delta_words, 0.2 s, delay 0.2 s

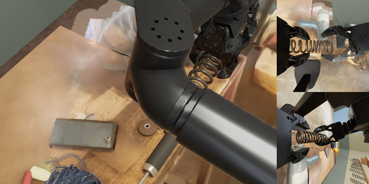R 206 781 790, -43 50 -75, -86 3 52, 83. L 174 794 727, -4 95 31, 84 20 -51, 60. Camera 885, 0 78 63, 100 0 0

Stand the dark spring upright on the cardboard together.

R close 48 L left 2 up 7 away 3 tipaway 1 close 40
